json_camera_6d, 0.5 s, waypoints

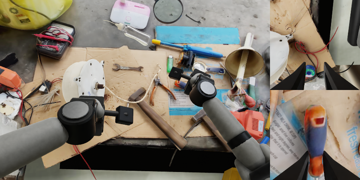R 226 -4 931, -3 20 98, 44 -88 19, 21. L -119 100 663, -6 43 90, -1 90 -43, 28. Camera 844, 6 -42 -90
{"right": {"position": [0.226, -0.004, 0.931], "rotation": [-0.898, -0.435, 0.062, 0.438, -0.878, 0.192], "gripper": 0.021}, "left": {"position": [-0.119, 0.100, 0.663], "rotation": [0.998, 0.039, 0.049, -0.014, 0.901, -0.434], "gripper": 0.028}}

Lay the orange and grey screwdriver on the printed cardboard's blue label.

{"right": {"position": [0.226, -0.006, 0.931], "rotation": [-0.898, -0.437, 0.060, 0.440, -0.878, 0.188], "gripper": 0.036}, "left": {"position": [-0.119, 0.100, 0.663], "rotation": [0.998, 0.040, 0.049, -0.015, 0.901, -0.433], "gripper": 0.028}}
